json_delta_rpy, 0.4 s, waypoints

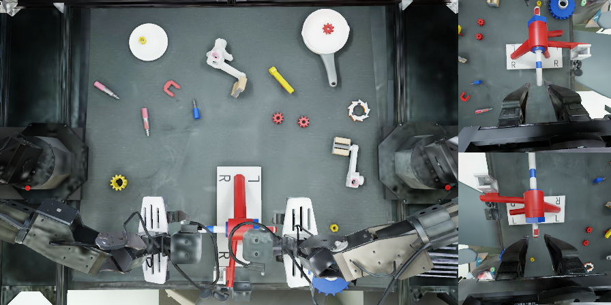R -143 -92 170, 1 34 -94, 100 -3 0, 31. L -138 93 162, 1 -49 -87, -100 -3 0, 31. Camera -21 -3 832, 6 1 -100, 0 -100 -1

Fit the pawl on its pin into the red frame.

{"right": {"position": {"x": 88.9, "y": -20.3, "z": -14.8}, "rotation": {"roll": -4.0, "pitch": 1.0, "yaw": -13.8}, "grip": 0.52}, "left": {"position": {"x": 60.6, "y": 4.1, "z": 5.7}, "rotation": {"roll": 1.2, "pitch": 0.5, "yaw": 28.0}, "grip": 0.52}}
